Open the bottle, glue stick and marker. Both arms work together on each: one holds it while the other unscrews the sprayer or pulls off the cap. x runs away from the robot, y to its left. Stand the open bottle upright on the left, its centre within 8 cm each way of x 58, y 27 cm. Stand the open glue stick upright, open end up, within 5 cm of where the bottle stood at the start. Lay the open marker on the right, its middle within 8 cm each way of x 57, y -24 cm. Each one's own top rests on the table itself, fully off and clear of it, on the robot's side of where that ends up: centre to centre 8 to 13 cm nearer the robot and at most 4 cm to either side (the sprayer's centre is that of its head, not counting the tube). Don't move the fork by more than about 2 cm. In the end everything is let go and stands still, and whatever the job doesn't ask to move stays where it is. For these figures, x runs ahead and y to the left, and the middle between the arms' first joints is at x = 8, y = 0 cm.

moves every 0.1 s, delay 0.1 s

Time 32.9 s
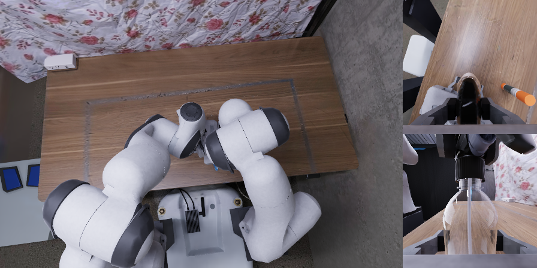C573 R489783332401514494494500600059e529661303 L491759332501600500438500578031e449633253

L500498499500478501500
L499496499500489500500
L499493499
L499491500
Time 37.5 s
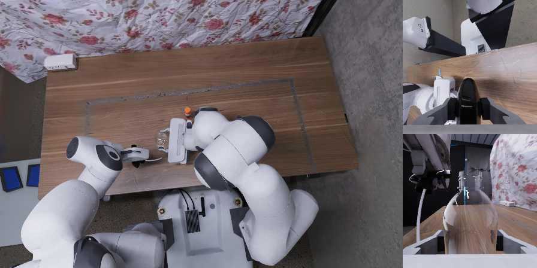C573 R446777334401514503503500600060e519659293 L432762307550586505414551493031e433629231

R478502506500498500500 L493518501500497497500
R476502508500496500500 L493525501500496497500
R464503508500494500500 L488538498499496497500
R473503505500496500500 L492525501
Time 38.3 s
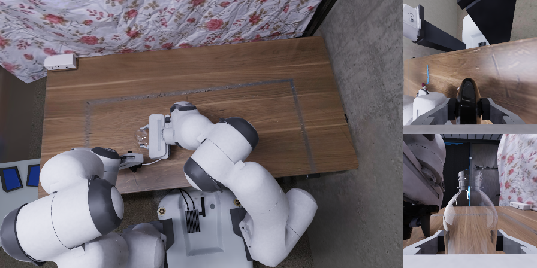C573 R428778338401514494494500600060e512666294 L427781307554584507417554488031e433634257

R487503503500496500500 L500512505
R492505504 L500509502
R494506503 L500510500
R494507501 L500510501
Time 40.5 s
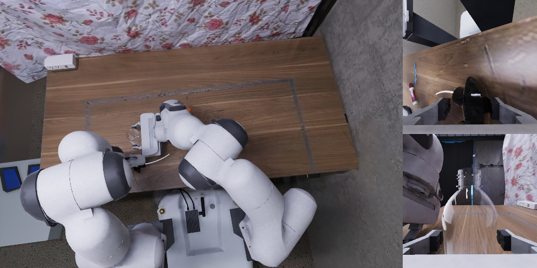C573 R421783339402514489489500599077e508673296 L427790309554584508417554487052e433640270

R524496503500502499500 L480477497501504502500
R531493503 L475470496501505502500
R532492500500503499500 L487468495502508503500
R531494497500505499500 L498468497501513505500
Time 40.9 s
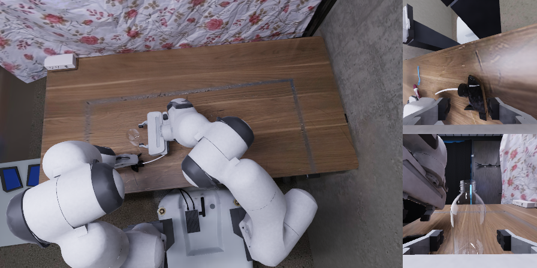C573 R433781341402516492493501600077e512668296 L419778308550586505414550499052e431634257

R526496496501505499500 L503472500501510505500
R527496493501508499500 L502473500502510505500
R529498491500511498500 L502474501503513506500
R526499489500510499500 L504477503502510505500
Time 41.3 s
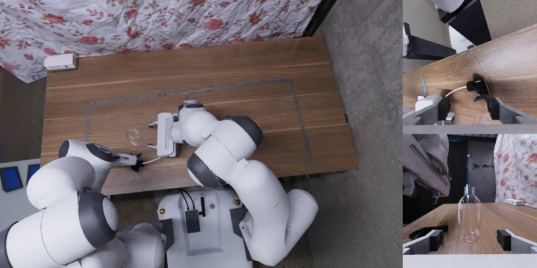C573 R445781338402518504504501600077e516662295 L421767309544590501411543516052e431630244

R525497490500509499500 L511482508501509505500
R528498493500510499500 L516488512501513506500
R527499492501509498500 L515489515501510505500
R524497494501506499500 L516493517502508504500
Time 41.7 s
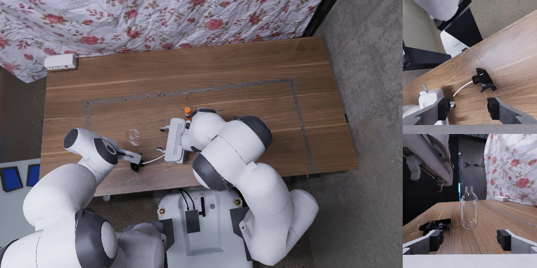C573 R455781335403520515516500599077e520658293 L427761314537593497412536529052e432629239

R522499499500505499500 L518500518502509504500
R528500499500506498500 L527501525502510505500
R529499500500506499500 L527502527501510505500
R527498502500504499500 L522503525502509504500
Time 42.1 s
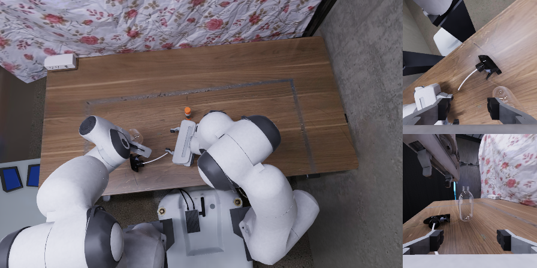C573 R466781336405522523524500597077e524655293 L437761324530595495416529545052e436630243

R526500504500503499500 L522503524502509504500
R518499502 L516503515501505503500
R516499503 L516503516501505503500
R519500505500500499500 L517502520502508504500
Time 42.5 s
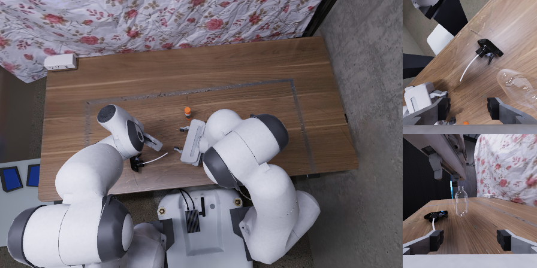C573 R473781337406523525525500597077e527653294 L443762330526596495419525552052e439631250

R527501509 L526502527502510505500
R519500505 L517504517500505503500
R514500507500499499500 L513503515500505503500
R515501510500498498500 L516502519501508504500
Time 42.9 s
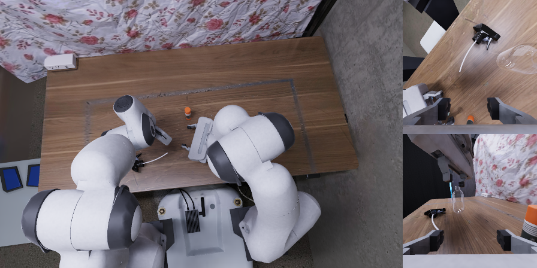C573 R481781340406524525526500597077e530653296 L451763338521598495424519562052e442633256

R522501517499498498500 L527502527502510505500
R516501511 L519504518501505503500
R511502511500498499500 L512503516501505503500
R510502515500496499500 L515501519502508504500
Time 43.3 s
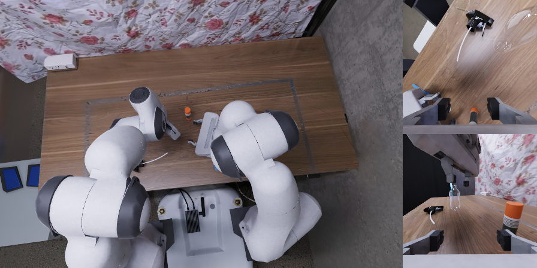C573 R487781345406526523523500597077e532654298 L460763346515599495430514570052e446636262

R515502523500496498500 L527502527502509505500
R511501516 L519505517500505503500
R506502513500497499500 L513503516500505503500
R504502517500495499500 L515501520501508504500
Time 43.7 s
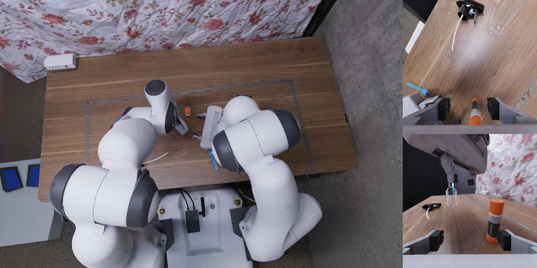C573 R492782352406527518519499598077e533656301 L468764354510599497438509578052e450639267

R508502526499494499500 L524502525502509505500
R507502517499496500500 L519505517501505503500
R504501511500497500500 L510503512500504502500
R502501510500497499500 L507500512501505502500
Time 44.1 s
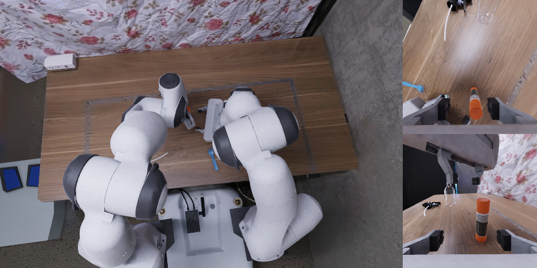C573 R494783360405528512513500599077e534659304 L476765361505600498446504584052e453642272

R502500513500497499500 L511501514501505503500
R503501511500497500500 L510503510500503502500
R502502506 L506503508500502502500
R502501506500498500500 L503500507500502502500
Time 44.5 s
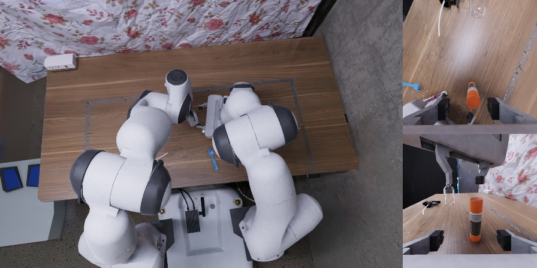C573 R495783365405529508509500600077e534661306 L481765365503600499450502587052e455644274

R501500506 L504501506
R501500506 L504502505500502501500
R502501505500499500500 L504502506
R502501504 L504502506500502502500
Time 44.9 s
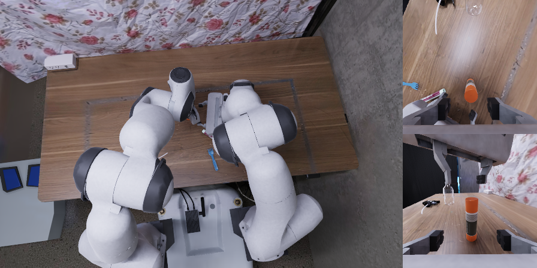C573 R496783367405529507507500600077e534662307 L483765367501600500453501588052e456645275

R501500503 L502501504
hold
L498500500
hold
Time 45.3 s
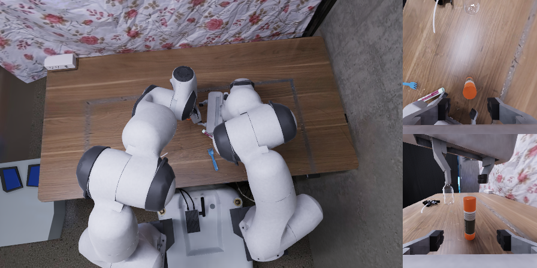C573 R496783368405529506507500600077e534663307 L483765369500600500454500589052e457646276

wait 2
R488502501500500500495 L499510501500500500495
R479504501500500500495 L499518501500500500495
R475506502500500499494 L500522501
R487505502500500499494 L501512501500500499505
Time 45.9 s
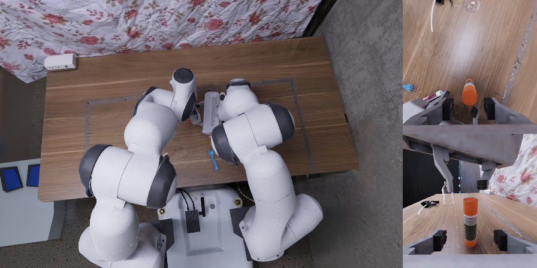C573 R489784368405529506506500600070e533664307 L483771368499600500454500589046e458648278

R493502503500501500494 L501506501
R493502503499501500494 L500507501
R488503501499500500494 L500511500
R489504501500500500494 L501510501
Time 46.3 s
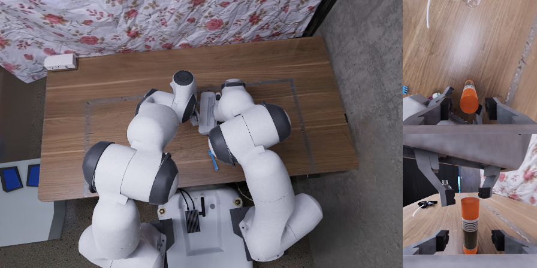C573 R486785368405530505506500600048e531665307 L483774368500600499454500589046e458650280

R492503502500501500496 L501506502
R494503502500501500494 L501506502
R493502501 L500507501
R492502501500500500507 L501508501
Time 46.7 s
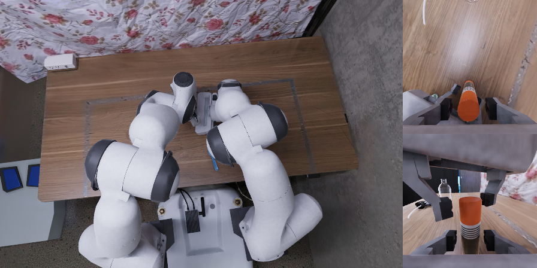C573 R482786368404529505506500600048e529666307 L483777368500600499454500589046e459651282

R495502501 L501505501
R498501502 L501502501
hold
hold
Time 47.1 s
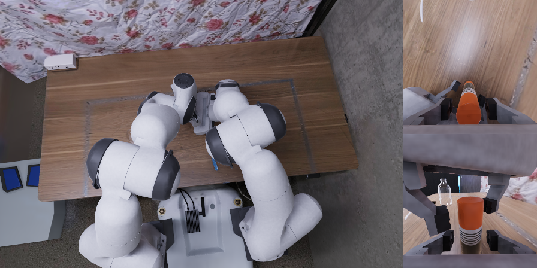C573 R482786369404529506506500600047e529666308 L483778369500600499454500589046e459652282

hold
hold
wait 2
R500500500500500500495 L500500500500500500495
R500500500500500500495 L500500500500500500495
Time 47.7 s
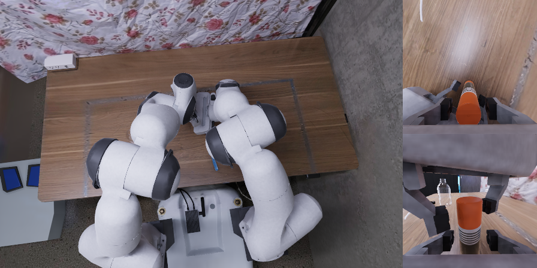C573 R481786369404529506506500600043e529666308 L483778369500600500454501589044e459652282

R500500500500500500491 L500500500500500500491
R500500500500500500491 L500500500500500500491
R500500500500500500491 L500500500500500500491
R500500500500500500491 L500500500500500500491
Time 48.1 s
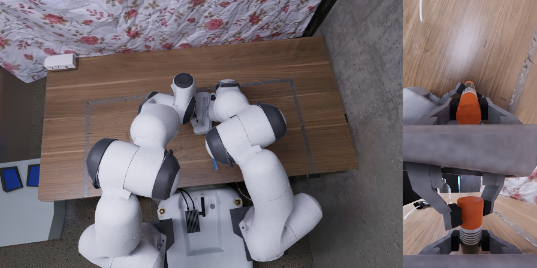C573 R481786369405529506506500600029e529666308 L483778369500600500454500589027e459652282

R500500500500500500491 L500500500500500500495
R500500500500500500491 L500500500500500500491
R500500500500500500495 L500500500500500500495
R500500500500500500495 L500500500500500500495
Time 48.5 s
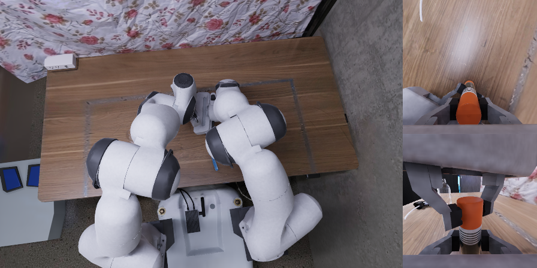C573 R481786369405529506506500600027e529666307 L483778369500600500454500589026e459652282

R500500500500500500495 L500492500500500500495
R500500500500500500506 L500484500500500500506
R500497496 L500471493
R501497493 L501462487
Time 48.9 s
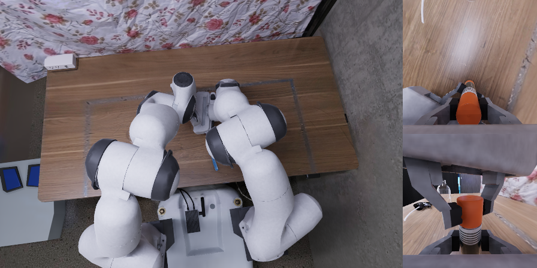C573 R481785369404529506506500600027e529666307 L483774369500600500454501589026e458649279

R501496491 L502461482
R501491489501498500500 L498482475500499501500
R502492483501497500500 L495498468500497501500
R503494479500495500500 L493502462501497501500
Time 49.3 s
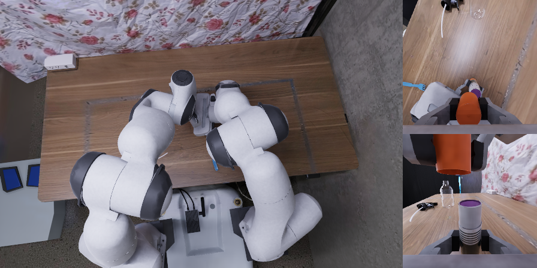C573 R482783363404529503503500600027e530663305 L483764357500600499452501588026e455641269

R502495480500495500500 L493500463501497500500
R502497482500494500500 L492501464501496500500
R502497481500494500500 L492506465500496500500
R502498488500496500500 L496504479
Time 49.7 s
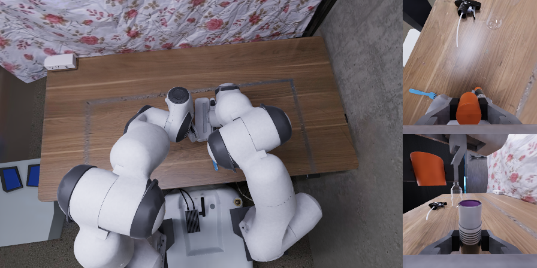C573 R482783356405530496496500600027e530661304 L480765344501600499448501585026e453637262

R503498489500496500500 L498505480501498501500
R502498486500495500500 L497509475501497501500
R502498480500494500500 L496514463
R502498481501494500500 L498515465501498500500
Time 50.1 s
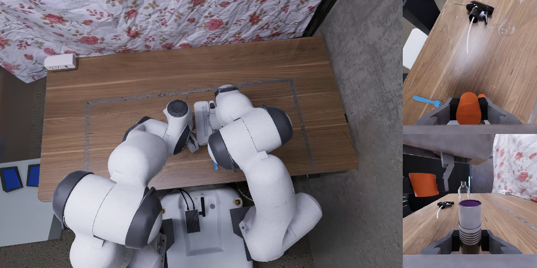C573 R483782351405530490490500600027e530660303 L479769333500600499446500584026e452635259

R502498482500494501500 L500516470501497500500
R502499484500495501500 L502519470
R503500484500495500500 L503522471500498500500
R502499484500495500500 L505524474
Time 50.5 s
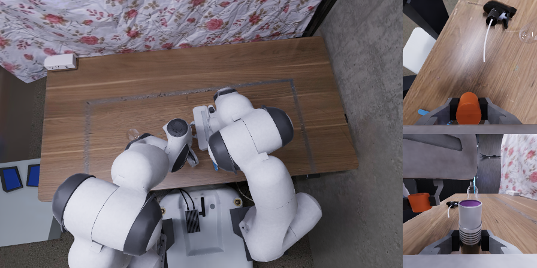C573 R483783344406530483483500598027e530659302 L479777321500600500443500582026e453635258

R501499484500495500500 L506525475500498500500
R501499490 L504515485
R502501492 L506515489
R501502492500498501500 L508516492
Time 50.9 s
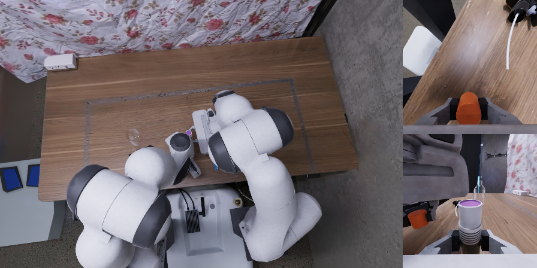C573 R484783340407530479479501598027e530658301 L481784314500600500441500581026e458638262

R501503490 L509521488
R501503492500498501500 L508518490
R501502495 L505509494501499500500
R501502496500498500500 L505508497
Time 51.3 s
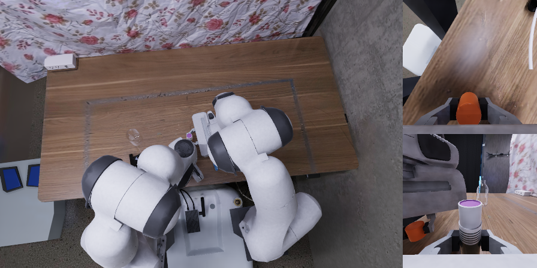C573 R484784336407529477476501597027e530659302 L484792309500600500441500581026e462642267

R501503497 L505508498
R501503498 L504508500
R500502498 L504507500
R500502498 L505506499
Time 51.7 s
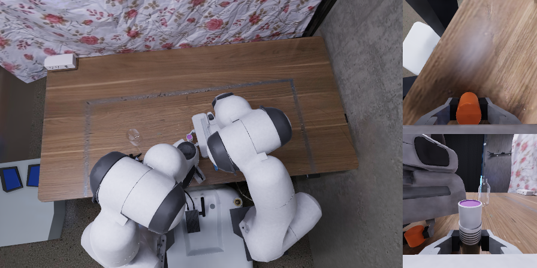C573 R484786336408530476475501597027e530659302 L485794309500600500441500581026e465644269

R500502498 L505507499
R501503498 L505506499
L503504500
hold
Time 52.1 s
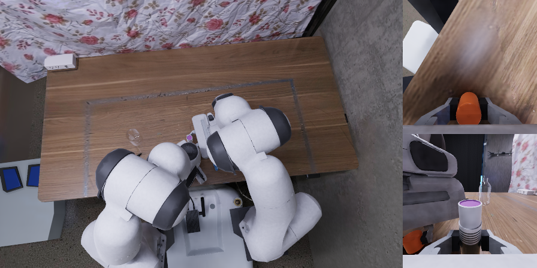C573 R484786335408530476475501597027e530660302 L487797309500600500441500581026e466646271

hold
hold
hold
hold
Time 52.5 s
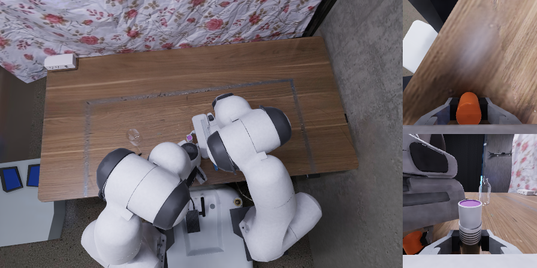C573 R484786335407530476475500597027e530660302 L487797309500600500441500581026e466646271

hold
R500500499500500500518 L500500500500500500519
R500500499500500500518 L499500500500500500519
R500500500500500500513 L499500500500500500514
R499499502
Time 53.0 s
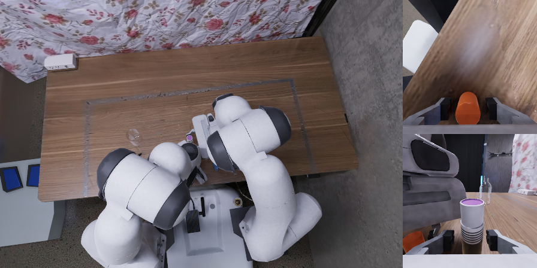C573 R484787335407529476475501597046e530660303 L487797309500600500441500581046e467646271

hold
hold
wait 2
R512494503500502498500 L500485500500501499500
R524489506500505495500 L499470500500503498500
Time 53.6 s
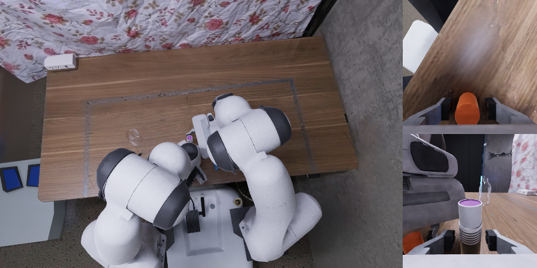C573 R485786335408530477476501597044e531658302 L487796309500600500441500581045e464644268

R532484507499506494500 L498459498499504498500
R519489503499503497500 L498475498499503499500
R512496501499503496500 L499479501500504499500
R514499500498506493500 L500476504500506498500
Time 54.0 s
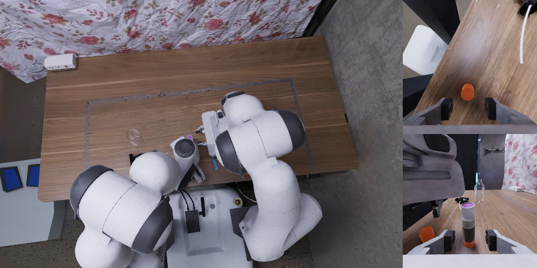C573 R495782338409538484485504599044e536652298 L487782310503600501447501585045e455635256

R521494502499508492500 L498462506500507497500
R513492500500505496500 L498475503499504498500
R509499499499505495500 L499484510499508497500
R510504497498508491500 L501485519500513496500
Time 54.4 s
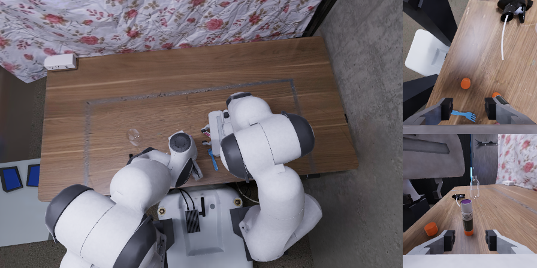C573 R501781338412546492495507600044e538648294 L486772313507600500458503591045e450632249

R510501497499507492500 L500481521500510495500
R509498496499508493500 L500485521499512495500
R512502498498510491500 L502492525499516494500
R516504496498512488500 L501493536499517493500
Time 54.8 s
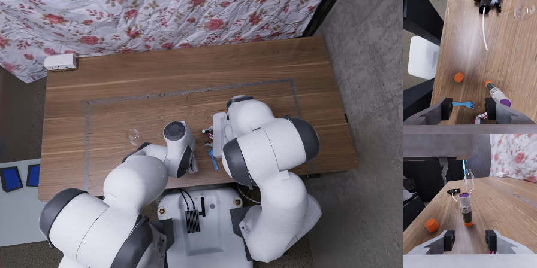C573 R506782338417556501508509599044e539645290 L486766322514599499475505597045e449632250

R513500495498511489500 L500494536499517493500
R514501497498511488500 L500496532500517493500
R514503496498511489500 L501497531500517493500
R514502496498512489500 L500497531499517493500
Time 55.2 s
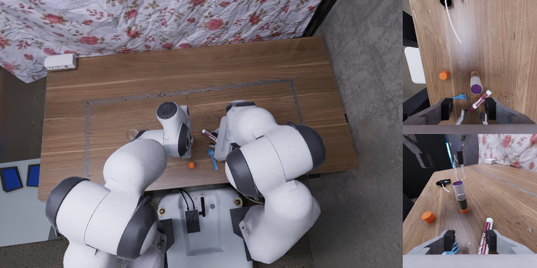C573 R512783336429570512526509596044e540641284 L486764336522597494501506600045e450635258

R514502496498512489500 L499498531499517493500
R514502496498511488500 L499500530499517493500
R511502497498510489500 L500501526500515493500
R507501498499506494500 L501500517500509496500
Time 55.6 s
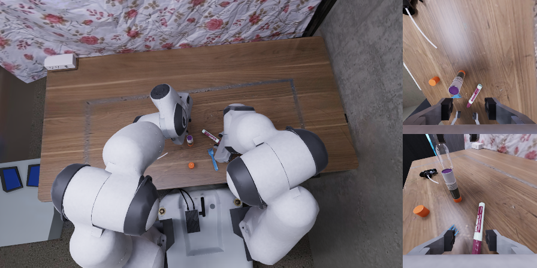C573 R518784335445581520543507590044e540639281 L484764348529595488526505597045e449638266

R506500498499506495500 L501501513500509496500
R509501499499507494500 L501501511500511496500
R508501497499506493500 L500502515499509496500
R503500498499504496500 L499501511499506497500
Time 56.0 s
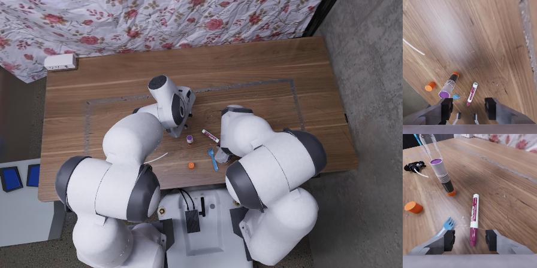C573 R522785334455586524552504585044e539639279 L484764354532593484539503592045e449641271

R505500500500504496500 L502500507499506498500
R505500500500504496500 L501501506500507498500
R504501499500504496500 L500502507500507498500
R504501499499504496500 L499503507500506497500
